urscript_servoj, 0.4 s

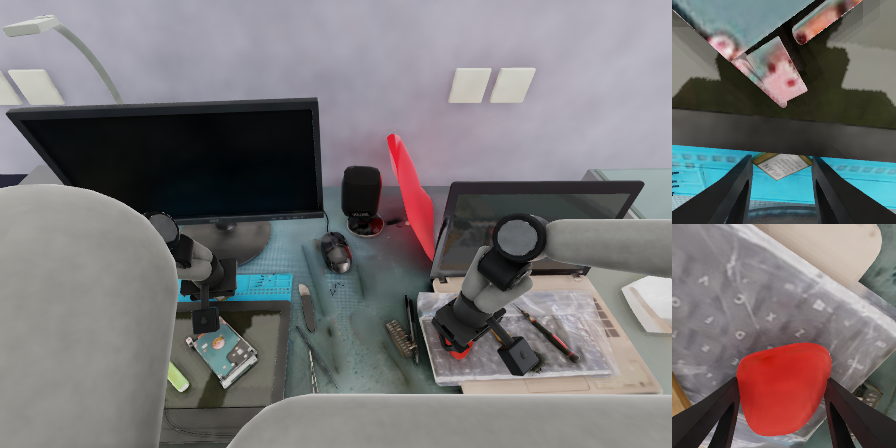R joints -49 53 -77 -107 -90 -57 -32, 341 -160 51, -1 0 -100, -56 83 0, 53. L joints -22 60 -38 -95 -83 -46 -36, 457 309 15, 20 3 -98, -15 99 0, 38. Torso joints 708. Base. Camera 66 61 630, 70 0 -72, 0 -100 0
servoj([-0.8507, 0.9188, -1.3423, -1.8753, -1.5679, -0.9896, -0.5605]) # right
rq_move(104) # right
servoj([-0.3903, 1.0482, -0.6689, -1.6621, -1.4562, -0.8055, -0.6257]) # left
rq_move(148) # left
set_torso([0.708])
set_base([0.000, 0.000, 0.0000])

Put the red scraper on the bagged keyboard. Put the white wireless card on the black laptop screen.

servoj([-0.8308, 0.9158, -1.3428, -1.8602, -1.5965, -0.9808, -0.5475]) # right
rq_move(220) # right
servoj([-0.3978, 1.0395, -0.6615, -1.6585, -1.4664, -0.7814, -0.6302]) # left
rq_move(255) # left
set_base([0.000, 0.000, -0.0027])
